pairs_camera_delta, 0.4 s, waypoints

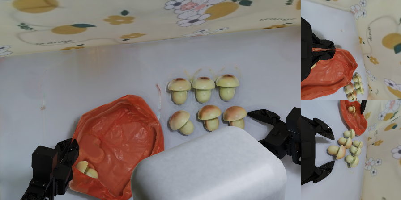R 255 69 1094, -67 -29 69, 67 -63 39, 89. L -212 115 1019, 18 -52 83, 97 24 -6, 1. Camera 1105, 0 -23 -97

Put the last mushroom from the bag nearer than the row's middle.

R: position x=-10 y=-1 z=-70 rotation rx=+4.3 ry=-5.4 rz=-11.9 grip=-1 | L: rotation rx=+0.1 ry=+0.0 rz=+0.0 grip=-1
